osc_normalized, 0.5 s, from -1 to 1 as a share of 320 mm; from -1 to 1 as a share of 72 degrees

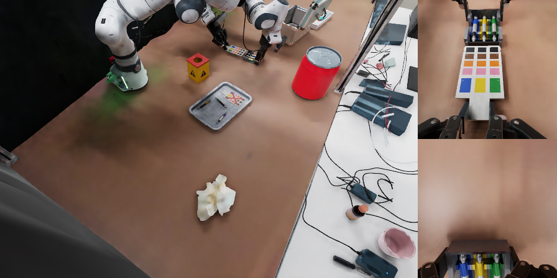R 504 13 12, -14 0 -99, 0 -100 0, 77. L 276 15 23, 67 0 -75, -1 -100 -1, 28. Camera 841 -1129 868, -29 48 -83, 86 52 0

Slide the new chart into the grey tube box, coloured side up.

[0.001, -0.001, 0.000, 0.000, 0.000, 0.000, 0.15, 0.045, -0.002, 0.000, 0.000, 0.000, 0.000, 1.00]
